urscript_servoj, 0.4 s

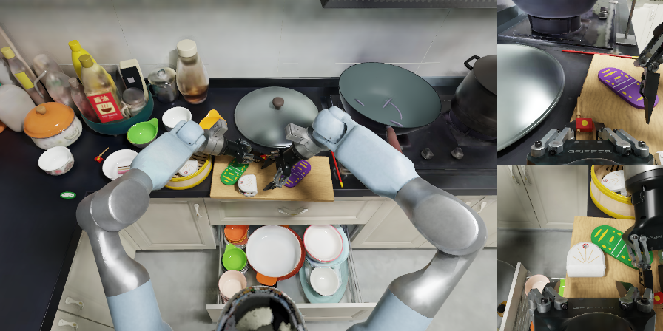R joints -103 -63 72 76 83 -14 -66, 529 -32 71, -3 57 -82, 100 5 0, 82. L joints 114 74 -60 -64 -114 0 53, 647 -35 30, 16 -80 -58, -98 -21 1, 23. Camera 2 18 891, 58 0 -82, 0 -100 0
servoj([-1.8046, -1.0931, 1.2633, 1.3270, 1.4505, -0.2465, -1.1541]) # right
rq_move(53) # right
servoj([1.9852, 1.2844, -1.0397, -1.1206, -1.9983, -0.0011, 0.9203]) # left
rq_move(198) # left

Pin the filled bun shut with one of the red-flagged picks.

rq_move(52) # right
servoj([1.9473, 1.2855, -1.0494, -1.1021, -2.0076, 0.0319, 0.9506]) # left
rq_move(255) # left
